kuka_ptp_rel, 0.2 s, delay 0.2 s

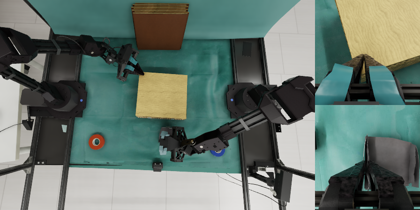R joints 32 19 18 -26 33 57, -217 -55 38, -1 44 -90, 100 -7 -4, 4. L joints 38 5 42 92 -47 -52, 112 76 106, -32 -80 -52, -93 37 -1, 0. Camera -162 16 794, 17 -2 -98, 0 -100 2

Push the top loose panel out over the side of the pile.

R: PTP_REL {A1 -0.09, A2 0.00, A3 0.24, A4 -0.19, A5 -0.44, A6 0.53}
R: GRIP(0.0)
L: PTP_REL {A1 -6.03, A2 -4.88, A3 5.89, A4 -13.06, A5 7.23, A6 4.88}
